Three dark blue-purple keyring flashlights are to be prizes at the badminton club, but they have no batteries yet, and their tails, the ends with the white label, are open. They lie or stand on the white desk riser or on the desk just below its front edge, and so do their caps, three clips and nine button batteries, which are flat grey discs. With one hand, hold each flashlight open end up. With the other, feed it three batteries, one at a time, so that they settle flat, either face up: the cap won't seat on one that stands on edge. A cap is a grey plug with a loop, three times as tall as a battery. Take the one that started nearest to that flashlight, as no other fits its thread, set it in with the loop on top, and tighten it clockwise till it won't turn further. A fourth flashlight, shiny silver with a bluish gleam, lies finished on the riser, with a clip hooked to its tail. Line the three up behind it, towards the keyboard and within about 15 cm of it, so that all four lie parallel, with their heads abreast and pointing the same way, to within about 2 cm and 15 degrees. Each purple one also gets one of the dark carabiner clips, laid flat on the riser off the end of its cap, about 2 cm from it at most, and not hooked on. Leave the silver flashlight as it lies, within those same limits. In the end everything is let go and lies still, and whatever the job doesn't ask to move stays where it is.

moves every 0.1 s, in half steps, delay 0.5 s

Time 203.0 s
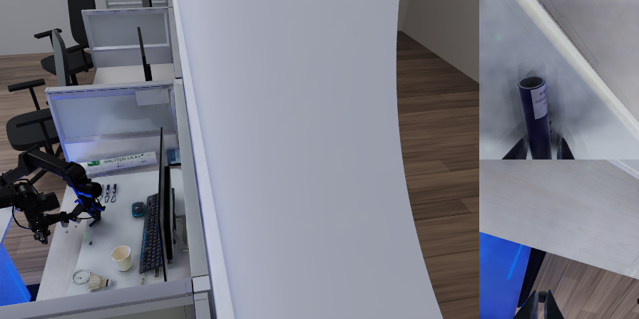C537 R313794502498600499550500413007 L346813551519598496415518549022

L502504501500500500480
L500504500502500501483
L499504502502500501490
L495504504500500503490
L495504504500500503490
L496502502
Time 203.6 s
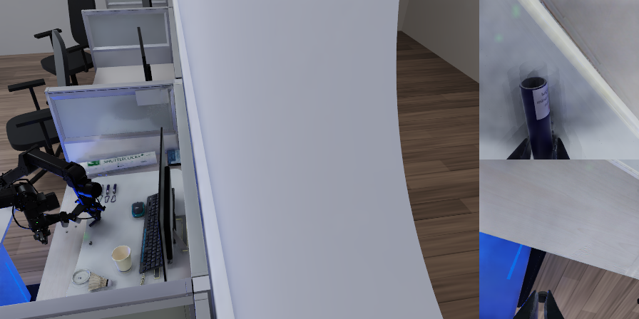C537 R313794502498600499550500413007 L346813551519598495415519549011

L495502504
L495490504
L496478502
L493460500500500500490
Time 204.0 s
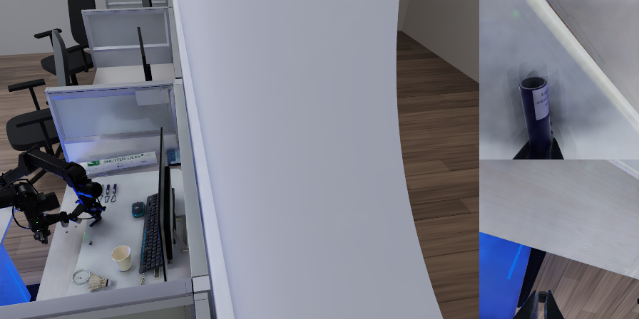C537 R313794502498600499550500413007 L347813551520598495415520549011

L492444497499500494490
L494456495
L498468496
L501476498
L502480501
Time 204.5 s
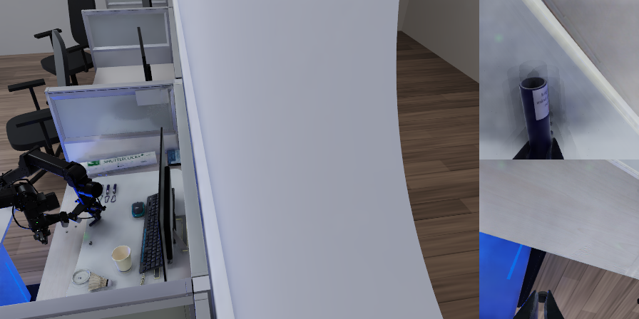C537 R313794502498600499550500413007 L346811552518598496415518549011

L503480502
L504478501
L503484500
L503490500
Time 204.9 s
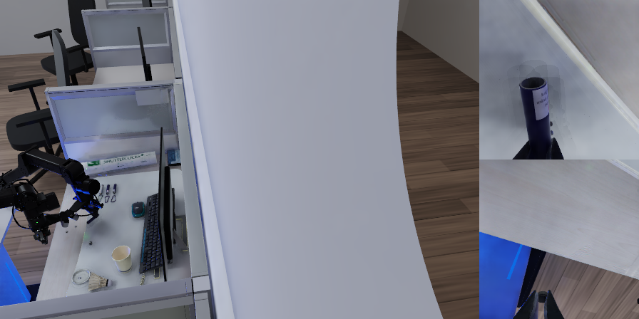C537 R313794502498600499550500413007 L345809551518598495415518550011

L501496498
hold
hold
hold
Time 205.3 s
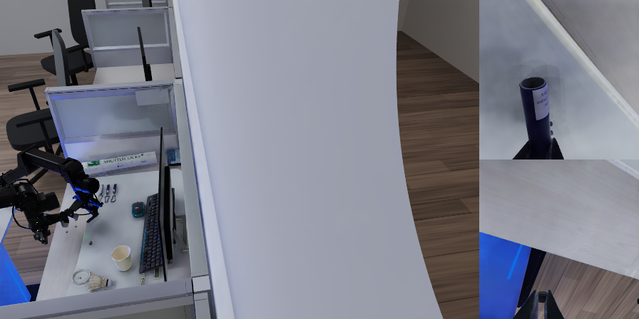C537 R313794502498600499550500413007 L345807551520598495415519549011

hold
L497490498490488493490
L495478496481476485490
L500464487471470478490
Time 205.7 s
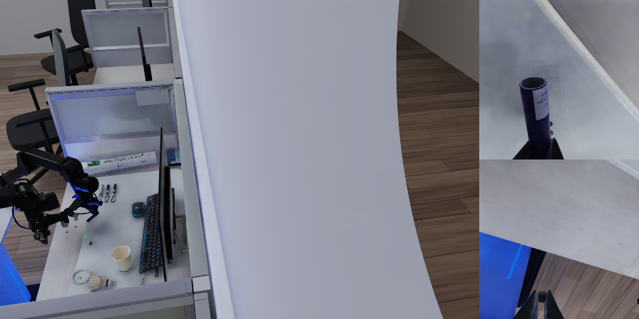C537 R313794502498600499550500413007 L345806551520598495415520549011

L501462483468470476490
L493474480467470480490
L489478479466470482490
L487482477465472480490
R499502502 L487484477463472479490
R500500503 L488486476462474481490
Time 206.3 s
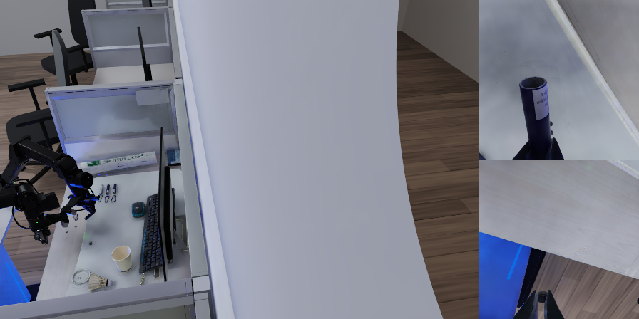C537 R313794502498600499550500413007 L342802551531594488411533531011

R500500503 L488488476461474482490
R501500506 L487490477459474484490
R500502507 L485490476459476484490
R500502507 L485492476458476486490
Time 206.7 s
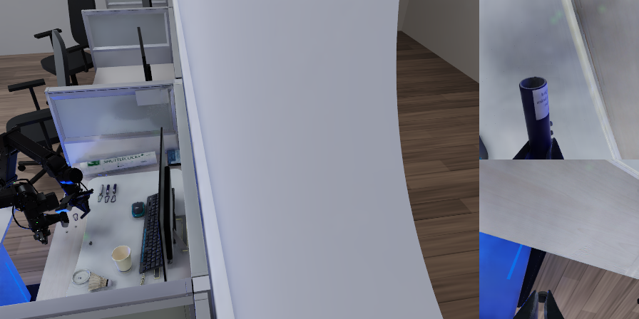C537 R313794502498600499550500413007 L338800549544587478412546507011

R500504507 L487494477457478484490
R500504510 L489496479455478486490
R501504511 L489496479455480486490
R500504513 L490498480454482488490
